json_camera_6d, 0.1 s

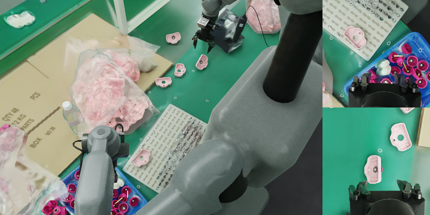R 216 -306 1370, -1 51 86, -87 -43 25, 74. L -176 254 986, 0 52 85, 9 85 -52, 58. Camera 1108, 0 -52 -86
{"right": {"position": [0.216, -0.306, 1.370], "rotation": [-0.500, 0.741, -0.448, -0.866, -0.434, 0.248], "gripper": 0.074}, "left": {"position": [-0.176, 0.254, 0.986], "rotation": [0.996, -0.075, 0.043, 0.086, 0.852, -0.517], "gripper": 0.058}}

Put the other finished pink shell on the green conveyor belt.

{"right": {"position": [0.218, -0.299, 1.366], "rotation": [-0.503, 0.737, -0.452, -0.864, -0.439, 0.245], "gripper": 0.074}, "left": {"position": [-0.177, 0.254, 0.987], "rotation": [0.996, -0.075, 0.045, 0.088, 0.852, -0.517], "gripper": 0.059}}
